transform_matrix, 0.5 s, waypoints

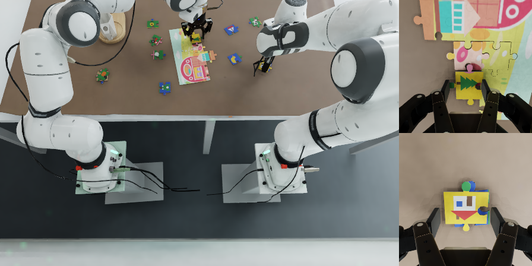R 402 -351 14, -1 -1 -100, 90 -43 0, 67. L 554 -28 18, -1 0 -100, -20 98 0, 57. Camera -250 -27 913, 33 -1 -94, 0 -100 1
right matrix: 0.433 0.901 -0.006 0.402 0.901 -0.433 -0.006 -0.351 -0.008 -0.003 -1.000 0.014; gripper: 0.067
left matrix: -0.980 -0.200 -0.010 0.554 -0.200 0.980 -0.002 -0.028 0.010 0.000 -1.000 0.018; gripper: 0.057

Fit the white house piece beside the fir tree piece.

right matrix: 0.434 0.901 -0.004 0.402 0.901 -0.434 -0.004 -0.351 -0.005 -0.001 -1.000 0.010
left matrix: -0.980 -0.198 -0.003 0.554 -0.198 0.980 -0.003 -0.029 0.003 -0.003 -1.000 0.014; gripper: 0.047
